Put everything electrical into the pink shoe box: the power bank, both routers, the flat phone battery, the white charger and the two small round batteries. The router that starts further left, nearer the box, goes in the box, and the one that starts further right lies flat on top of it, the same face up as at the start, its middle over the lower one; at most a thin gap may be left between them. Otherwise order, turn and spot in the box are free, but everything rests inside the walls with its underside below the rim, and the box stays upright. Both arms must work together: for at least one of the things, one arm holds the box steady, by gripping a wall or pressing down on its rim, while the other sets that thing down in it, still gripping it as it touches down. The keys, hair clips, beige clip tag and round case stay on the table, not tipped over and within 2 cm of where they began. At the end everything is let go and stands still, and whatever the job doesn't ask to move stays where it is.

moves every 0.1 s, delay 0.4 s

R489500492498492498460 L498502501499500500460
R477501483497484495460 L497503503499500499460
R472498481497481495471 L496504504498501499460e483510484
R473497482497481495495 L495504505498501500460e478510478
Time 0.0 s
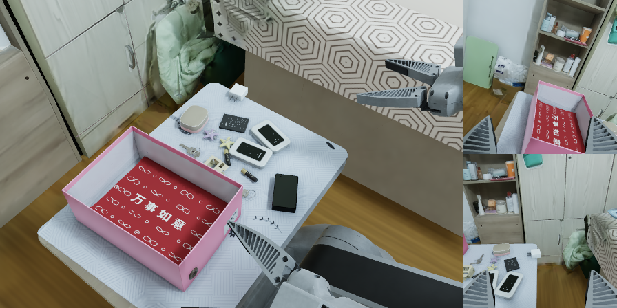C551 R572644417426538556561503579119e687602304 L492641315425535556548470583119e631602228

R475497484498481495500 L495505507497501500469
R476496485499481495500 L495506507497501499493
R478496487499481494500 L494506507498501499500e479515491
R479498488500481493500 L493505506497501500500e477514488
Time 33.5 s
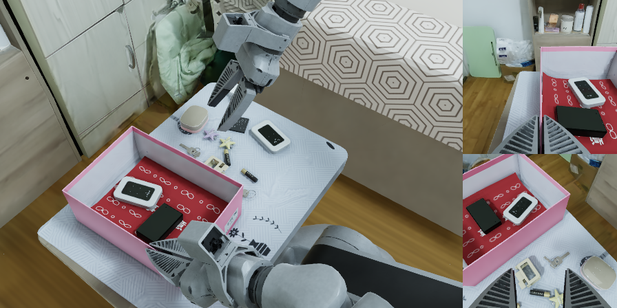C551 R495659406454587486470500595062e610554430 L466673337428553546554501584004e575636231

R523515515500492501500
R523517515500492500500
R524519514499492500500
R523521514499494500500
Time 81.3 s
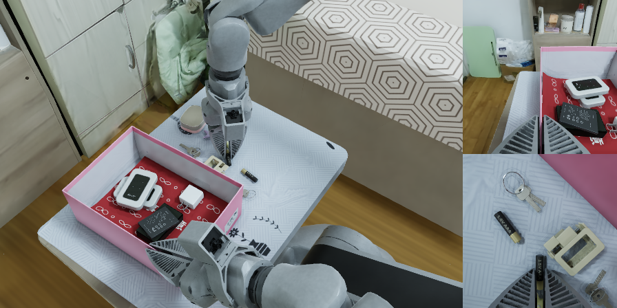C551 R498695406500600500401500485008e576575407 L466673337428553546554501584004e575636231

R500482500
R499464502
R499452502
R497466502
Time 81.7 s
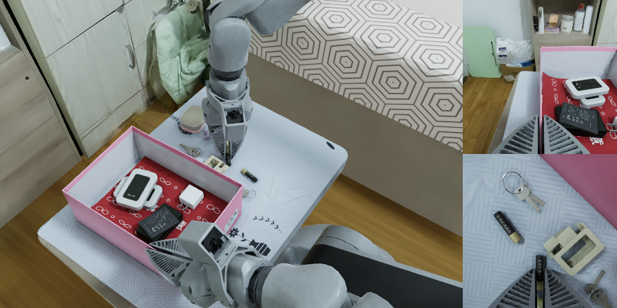C551 R498695406499600500401499485008e577573407 L466673337428553546554501584004e575636231

R496486502
R499497499
R499498498
R499498498
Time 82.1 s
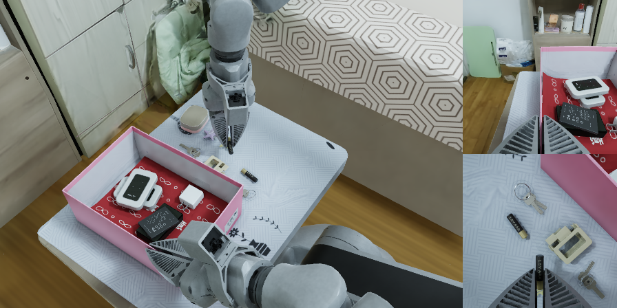C551 R499683407499600500401499484008e578565410 L466673337428553546554501584004e575636231

R499498499
R499498499
hold
hold
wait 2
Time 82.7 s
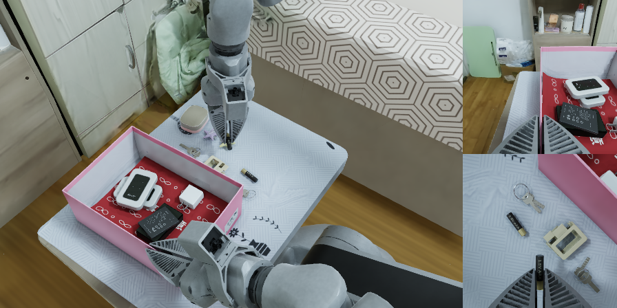C551 R498681407499600500401499485008e578563410 L466673337428553546554501584004e575636231

R496483489
R493466478
R488457469500494503492
R486456465500489505492
R486466466500489505492
R487476469500490504492
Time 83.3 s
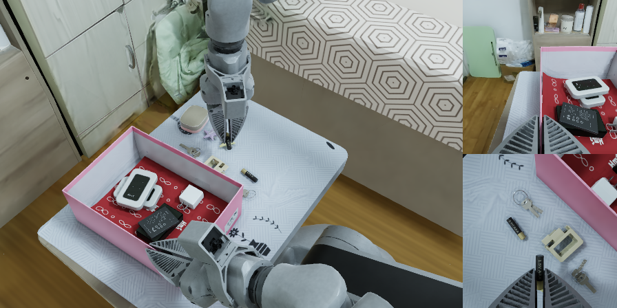C551 R498676403499600500401499486008e578560409 L466673337428553546554501584004e575636231

R488487468499489504492
R487492467499488505492
R488498466499488504492
R488502465498489504492
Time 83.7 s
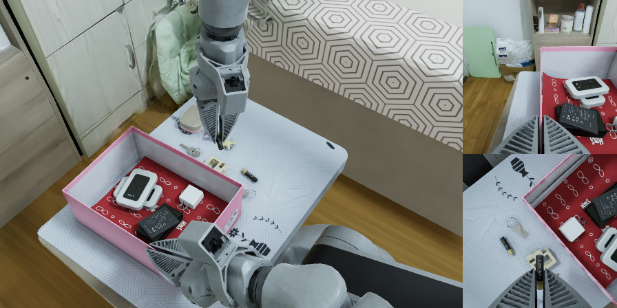C551 R493661390494600499404494474008e577549407 L466673337428553546554501584004e575636231

R488508465498489504492
R490513466498489504492
R491518467498489503492
R492522469498489503492
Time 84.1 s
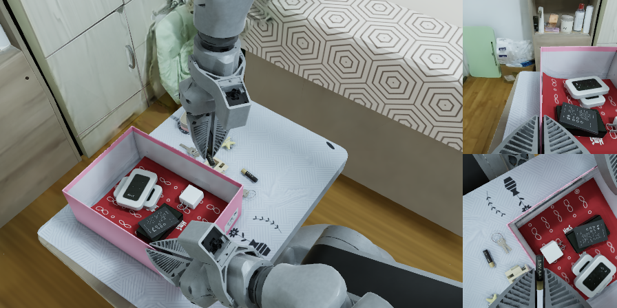C551 R488658376489599496409488461008e575546404 L466673337428553546554501584004e575636231

R494528473497489503492
R496533477497490503492
R498537485498492502492
R500536490498493501492
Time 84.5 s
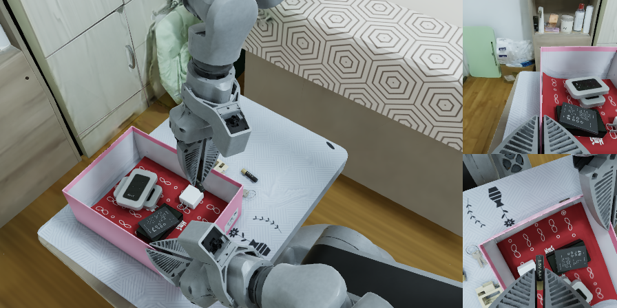C551 R484663364484598491416482449008e572550400 L466673337428553546554501584004e575636231

R501525494499495501492
R503521496499497500492
R502521498
R502521499
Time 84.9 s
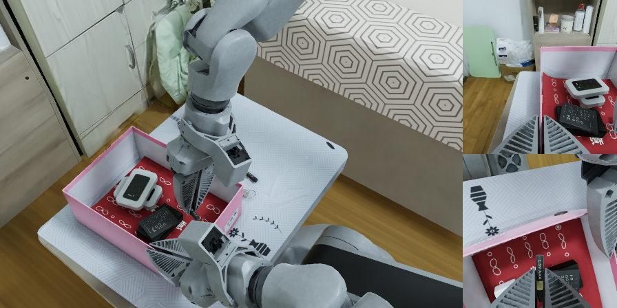C551 R481674356481597486424476440008e570558398 L466673337428553546554501584004e575636231

R503517499
R503514499
R502512499
R501510499
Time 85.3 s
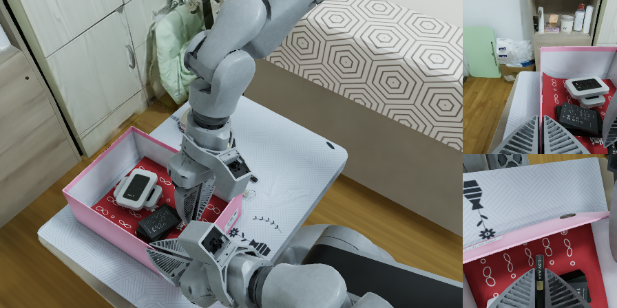C551 R481682355481597484426475438008e569565397 L466673337428553546554501584004e575636231

R502510499500498500492
R502510500
R502509500
R502508499e502511502
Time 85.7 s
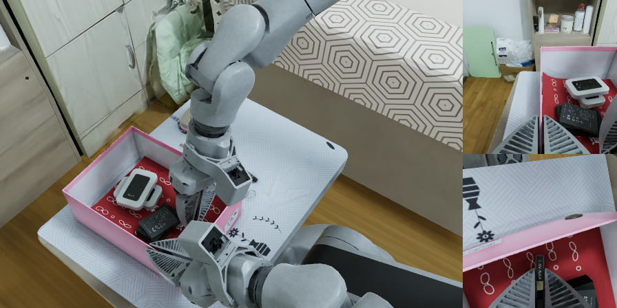C551 R481686355481597484425475438008e569568396 L466673337428553546554501584004e575636231

R502506499e502510502
R503506501
R502504502
R501502501
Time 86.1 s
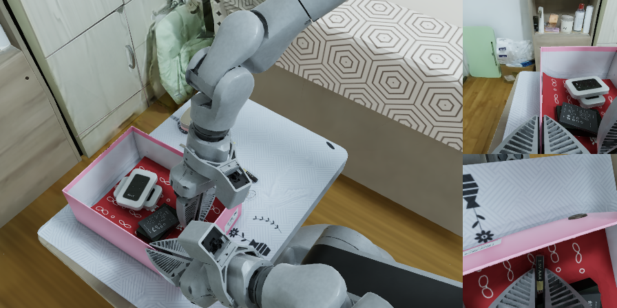C551 R481688355481597484426475437008e569570396 L466673337428553546554501584004e575636231

R501502501
R500502501
R500502500
hold
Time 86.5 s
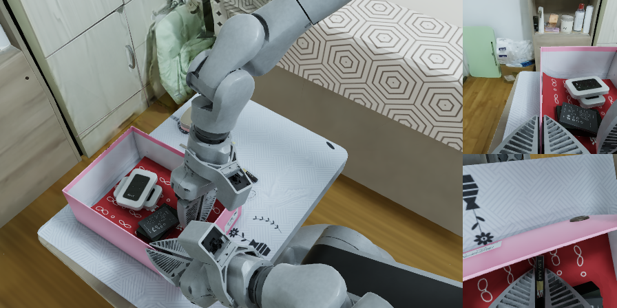C551 R482689355481597484426475437008e569572396 L466673337428553546554501584004e575636231

hold
hold
R500500500500499500516
R501500500500500500516
R501500499500500500514
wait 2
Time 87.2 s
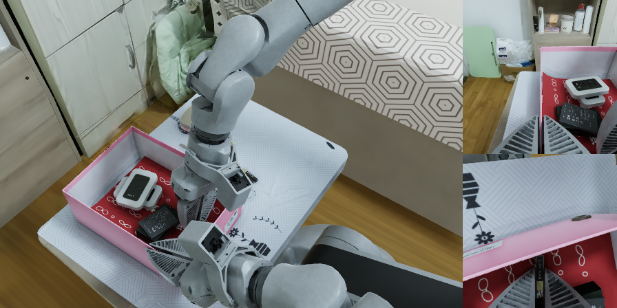C551 R482690355481597484427475437009e569572396 L466673337428553546554501584004e575636231

hold
hold
R501490501
R502479501
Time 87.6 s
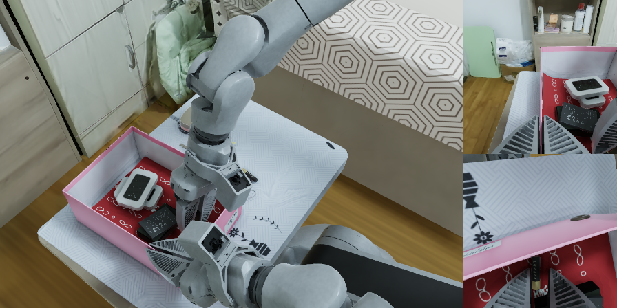C551 R481690355481597484427475437021e569572396 L466673337429553546554501584004e575636231

R501461503501500500500
R501448506503500501500
R506444515506500501500
R513444523508499501500
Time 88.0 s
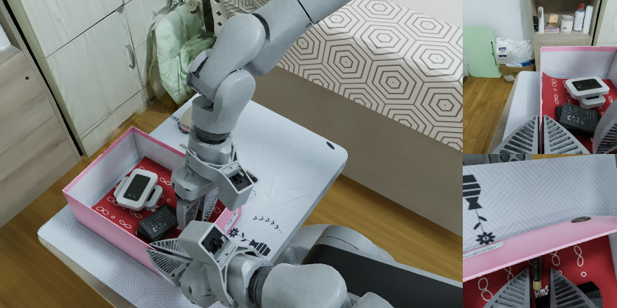C551 R482688355482597484427476436022e569570397 L466673337428553546554501584004e575636231

R516457527508499501500
R517470527507500501500
R520483529507500501500
R521488530507500501500
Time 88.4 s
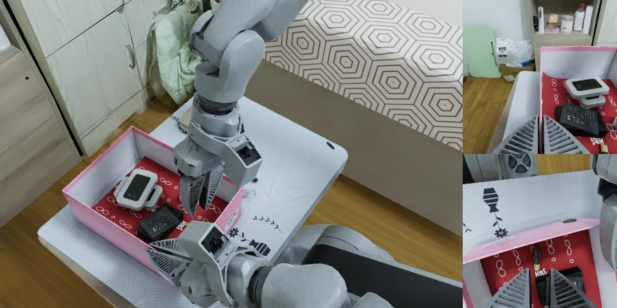C551 R486670358482598489428480434023e572555400 L466673337428553546554501584004e575636231

R521493530506500501500
R521496530506500501500
R521501529506500501500
R520505528506500501500
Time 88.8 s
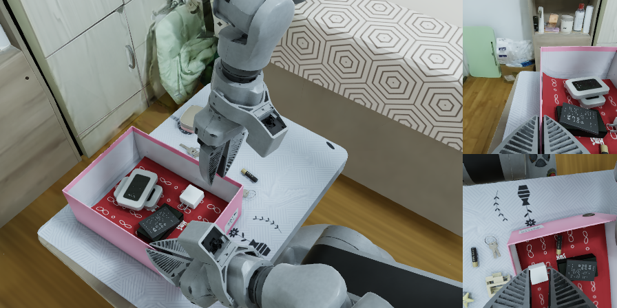C551 R495660367482598499429486431023e578540405 L466673337428553546554501584004e575636231

R519512526506500501500
R517517524506500501500
R514523519505500501500
R511527516504500501500
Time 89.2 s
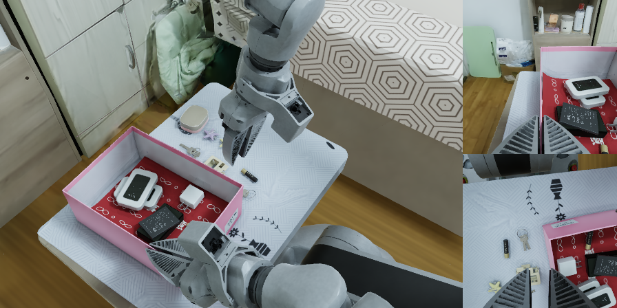C551 R504661379482598507430492429023e583534408 L466673337428553546554501584004e575636231

R508519508
R505518503502500500500
R503521504
R504523504
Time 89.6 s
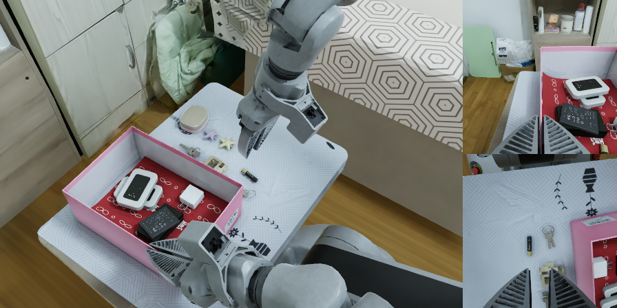C551 R510668388481597515430497428023e585533409 L466673337428553546554501584004e575636231

R503515503
R500511502
R499511502
R500511502
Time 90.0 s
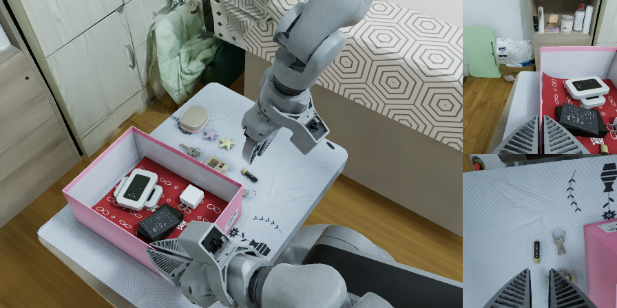C551 R513676390481597517430499428023e583536409 L466673337428553546554501584004e575636231

R500509502
R499508503
R499507503
R499507502
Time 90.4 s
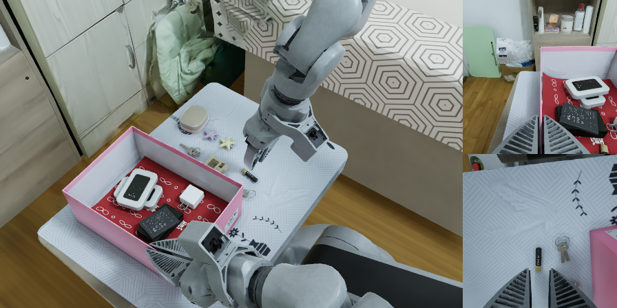C551 R513681390481597517430499428023e582540409 L466673337428553546554501584004e575636231

R499507502
R499505503
R499503503
R499501502
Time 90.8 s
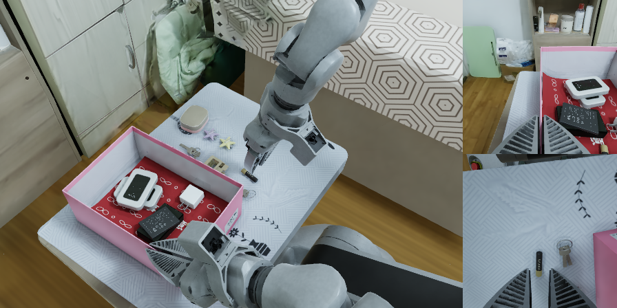C551 R513684390481597517430499428023e581542409 L466673337428553546554501584004e575636231

R499501502
R499501502
R499501502
hold
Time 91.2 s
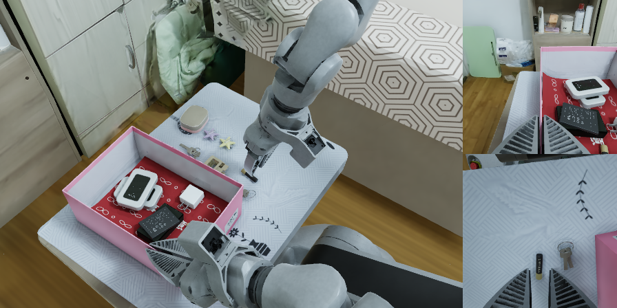C551 R513686390481597517430499428023e581543409 L466673337428553546554501584004e575636231

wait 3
R499507502501500500500
R498512503
R498513502
R498511501
R499509501
R500507500
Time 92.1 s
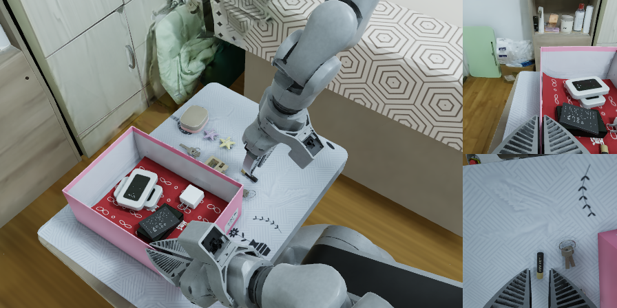C551 R513687391481596518430499428023e580544409 L466673337428553546554501584004e575636231

R500506500
R499506500
R499507501
R500507500
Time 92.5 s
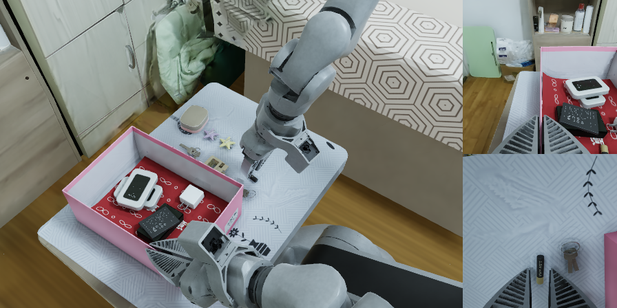C551 R512691392480596518430499428023e579548409 L466673337428553546554501584004e575636231

R501504499
R501501499
hold
hold
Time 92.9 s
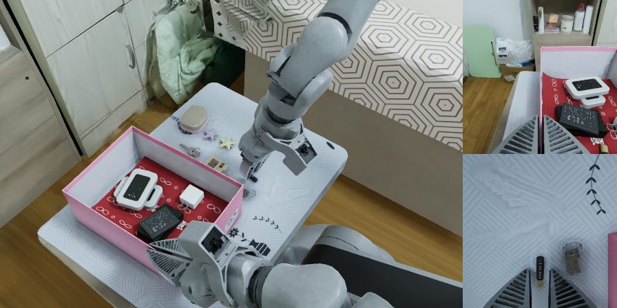C551 R511694392480596518430499429023e578549409 L466673337428553546554501584004e575636231

hold
R501500499500501500477
R501500499500501500477
R501500500500500500492
R501500499500500500492
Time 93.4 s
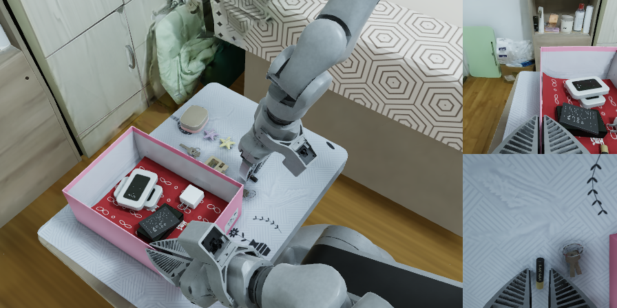C551 R511694392480596518430499428023e578550409 L466673337428553546554501584004e575636231

R501500499500501500492
R500491500
R500482500
R499465500
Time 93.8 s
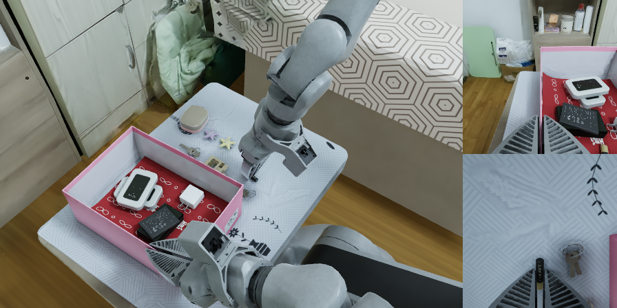C551 R511694392480596518430499428008e578550409 L466673337428553546554501584004e575636231

R500453500
R498468501
R498488501
R501498499
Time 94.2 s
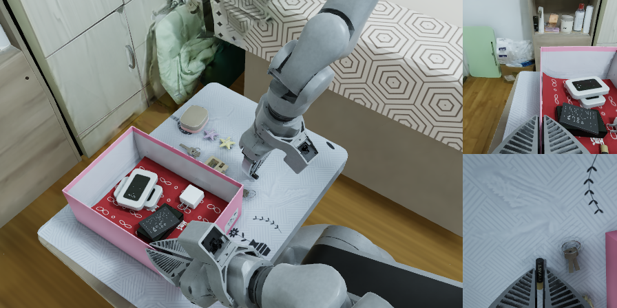C551 R512690392481596518430499429008e579547409 L466673337428553546554501584004e575636231

R501498499
R501498499
hold
hold
